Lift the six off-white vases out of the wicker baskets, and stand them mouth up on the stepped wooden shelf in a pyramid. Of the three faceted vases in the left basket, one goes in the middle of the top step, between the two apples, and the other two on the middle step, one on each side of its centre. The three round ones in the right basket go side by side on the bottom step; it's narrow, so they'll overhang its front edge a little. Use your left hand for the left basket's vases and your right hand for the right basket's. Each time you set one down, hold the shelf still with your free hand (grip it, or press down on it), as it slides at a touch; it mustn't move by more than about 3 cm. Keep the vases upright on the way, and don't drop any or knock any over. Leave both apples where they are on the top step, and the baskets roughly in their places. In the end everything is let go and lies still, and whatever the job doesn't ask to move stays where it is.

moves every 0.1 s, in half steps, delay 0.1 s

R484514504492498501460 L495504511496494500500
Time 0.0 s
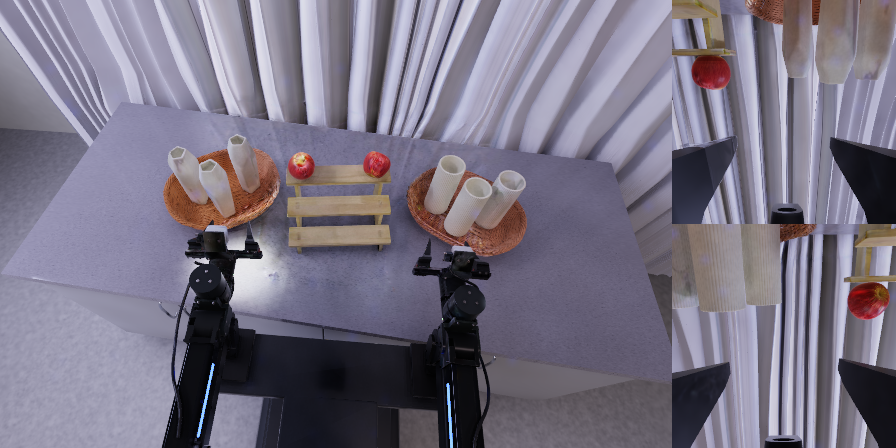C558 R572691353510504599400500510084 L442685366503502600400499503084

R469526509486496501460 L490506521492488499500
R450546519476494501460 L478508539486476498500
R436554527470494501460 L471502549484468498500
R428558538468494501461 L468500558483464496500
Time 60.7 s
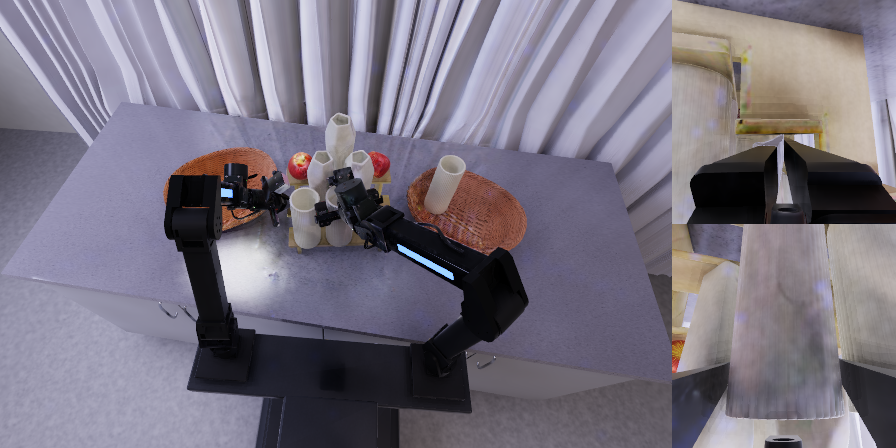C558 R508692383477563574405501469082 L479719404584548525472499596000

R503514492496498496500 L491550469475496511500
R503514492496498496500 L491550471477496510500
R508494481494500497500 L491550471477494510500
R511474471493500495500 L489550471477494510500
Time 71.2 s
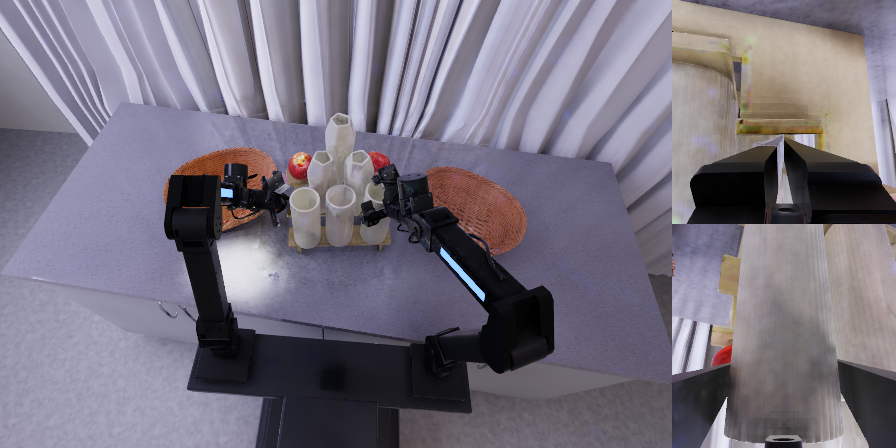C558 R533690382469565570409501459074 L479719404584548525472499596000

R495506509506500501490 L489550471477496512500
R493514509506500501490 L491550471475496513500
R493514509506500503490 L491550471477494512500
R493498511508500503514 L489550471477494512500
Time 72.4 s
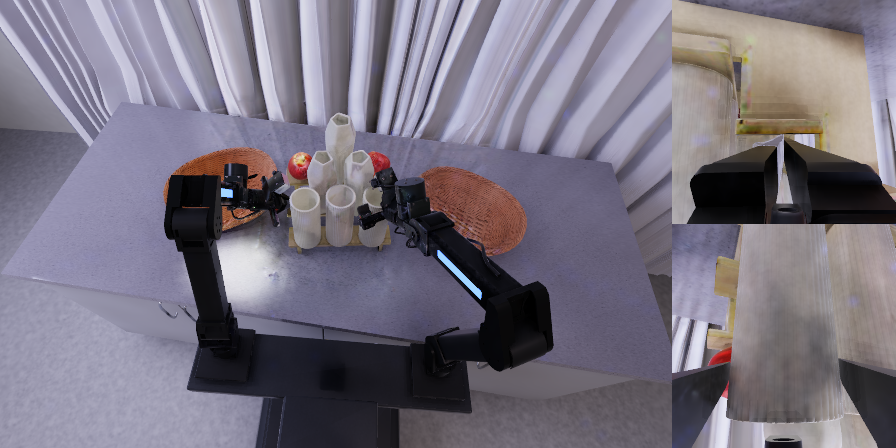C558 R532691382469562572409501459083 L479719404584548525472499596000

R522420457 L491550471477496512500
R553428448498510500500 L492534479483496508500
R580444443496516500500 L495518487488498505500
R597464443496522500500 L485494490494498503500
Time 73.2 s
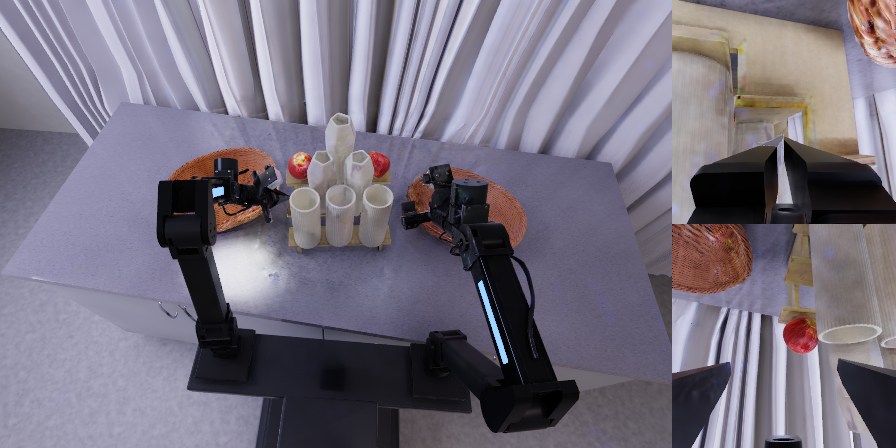C558 R557671368484562577402501478083 L471711404582550530468495595000

R507498491 L431436433489464489540
R498498496 L445448435489456487540
R498498496 L448456443491452487540
R498498496 L451464451491454489540
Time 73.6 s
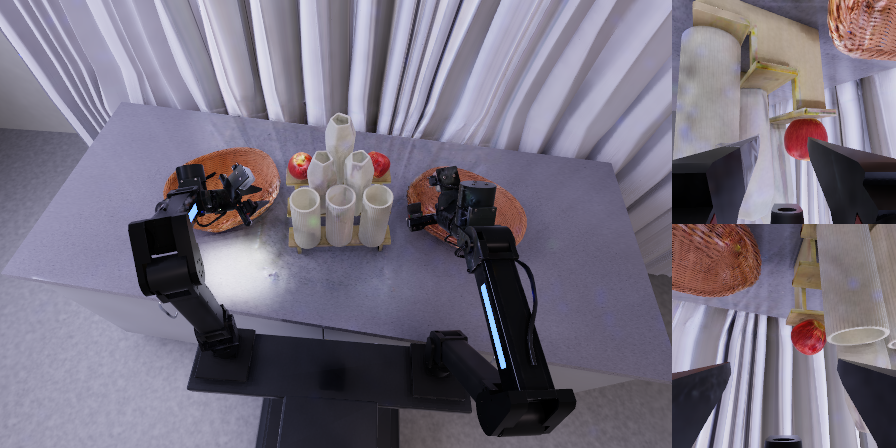C558 R559671366485562577402501480083 L457697394574546549446496584050

R498498496 L453468455491454489525
R498498496 L464480464491464489509
R498498496 L475488471491474491500
L488502481491488493500
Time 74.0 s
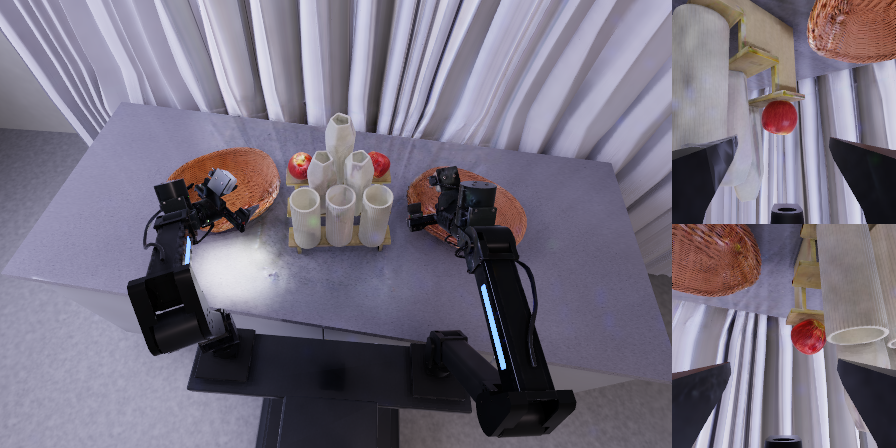C558 R559671366485562577402501480083 L448688387560543567426497568082

L499510486491496495500
L505516489491500495500
L505514489491500495500
L505512489491500495500
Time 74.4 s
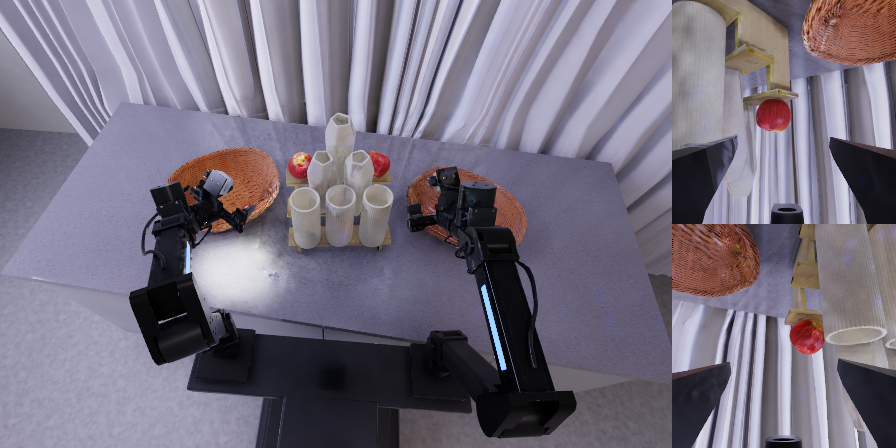C558 R559671366485562577402501479083 L447688386558543569424498565083

L505512491491500495500
L505512491491500495500
L505512489493500495500
L505512489494502497500
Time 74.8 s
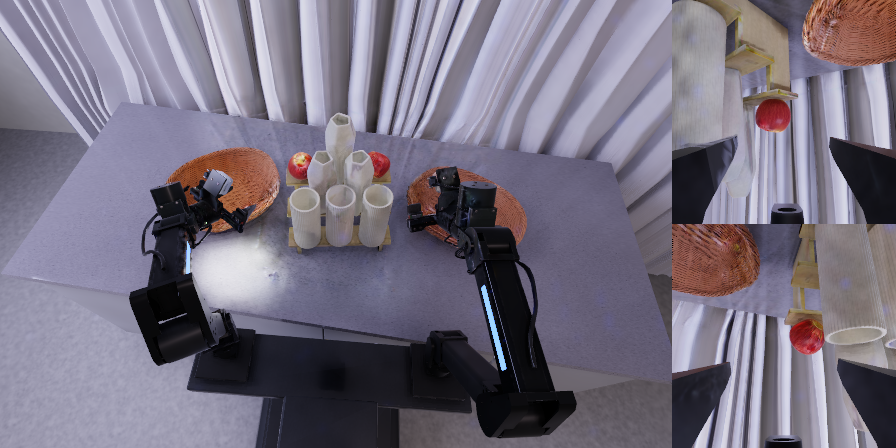C558 R559671366484562577402501479083 L447688386558543570423499564083

L505510491494502497500
L505510491494502497500
L505510491494502497500
L505510491494502497500
L505510491493502495500
L505510491493500495500
L505508491494502497500
L505508491494502497500
L505510491494502497500
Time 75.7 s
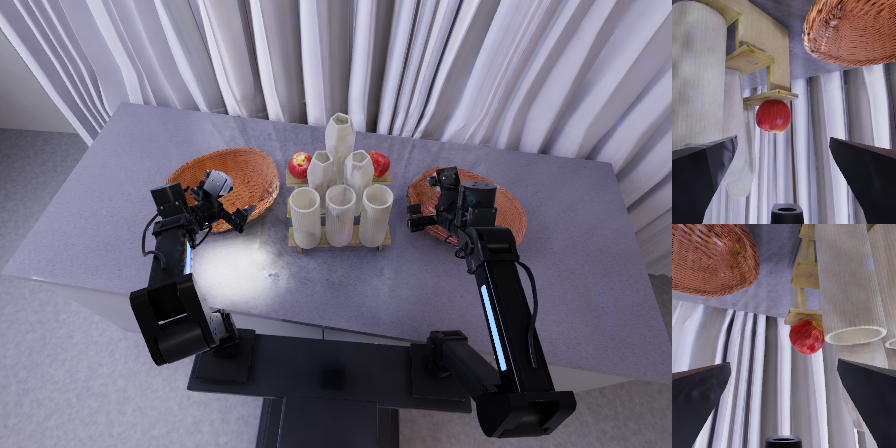C558 R559671366484562577402501479083 L447688386558543570423499564083

L505508491494502497500
L503508492494502497500
L505508491494502497500
L505508491493500495500
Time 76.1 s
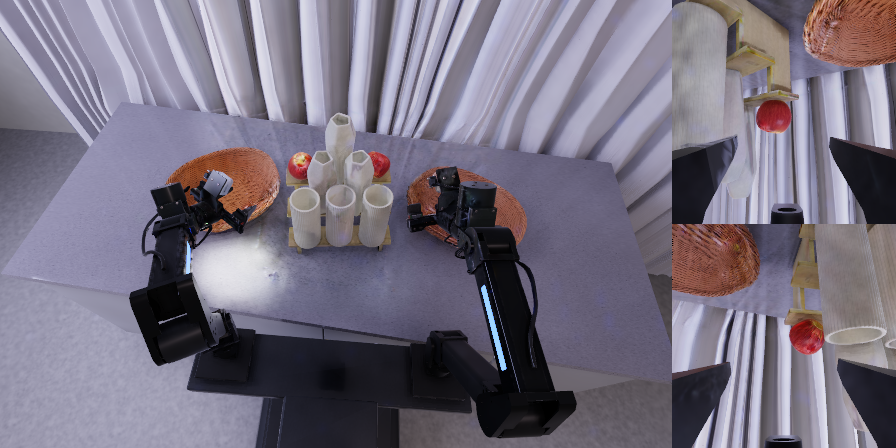C558 R559671366484562577402501479083 L447688386558543569424499565083

L503508492493500495500
L503508492494502497500
L505510491494502497500
L505510491494502497500
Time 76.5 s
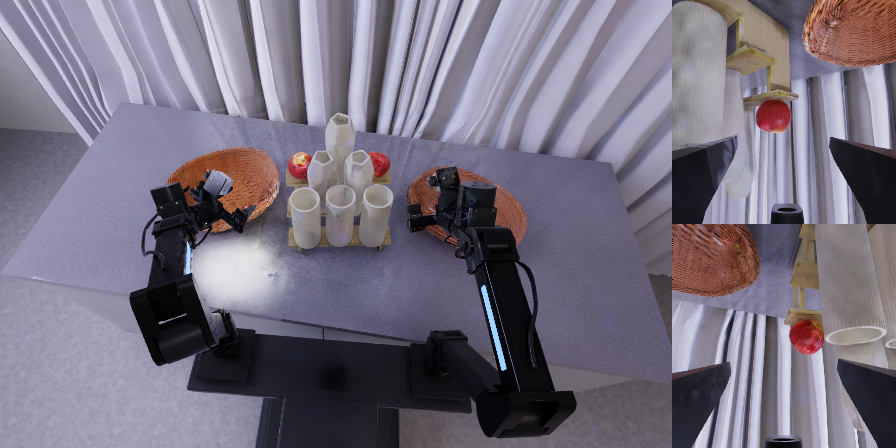C558 R559671366484562577402501479083 L447688386558543569423499564083

L505508491494502497500
L505508491494502497500
L505510491493502495500
L505508493493500495500
L505508493496500496500
L505508493496502496500
L505510491494502497500
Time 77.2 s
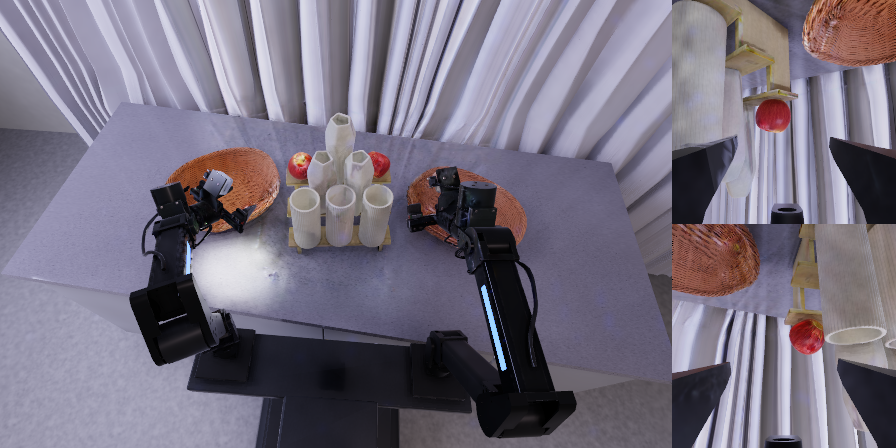C558 R559671366484562577402501479083 L447688386558543570423498564083

L505510491493502495500
L505510489493502495500
L505510491494502497500
L505510491494502497500
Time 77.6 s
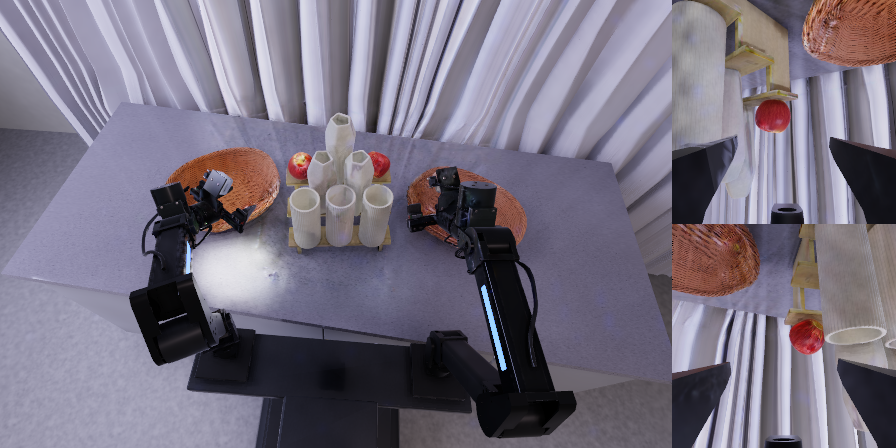C558 R559671366484562577402501479083 L447688386557543570423499564083

L505510491494502497500
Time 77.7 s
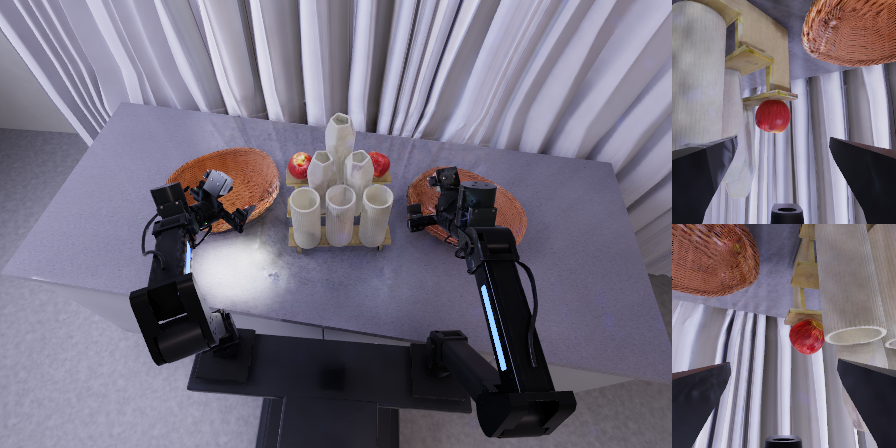C558 R559671366484562577402501479083 L447688386557543570423498564083

done
